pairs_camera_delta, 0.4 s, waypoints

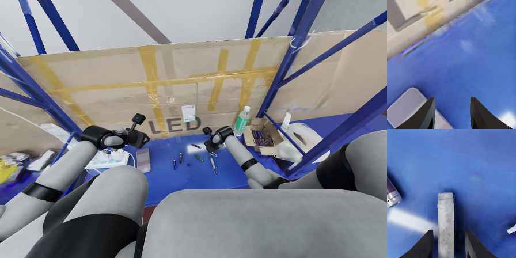R 99 121 771, -22 42 88, 87 -33 38, 24. L -242 49 618, 28 11 95, 91 30 -30, 27. Base. Camera 652, -1 -70 -72

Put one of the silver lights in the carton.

R: position x=-4 y=-1 z=+1 rotation rx=-0.3 ry=+0.1 rz=+0.0 grip=-24 | L: position x=-1 y=+1 z=+0 rotation rx=+0.5 ry=-0.3 rz=+0.1 grip=-1 | base forward=+0 left=+0 turn_left=+0.0
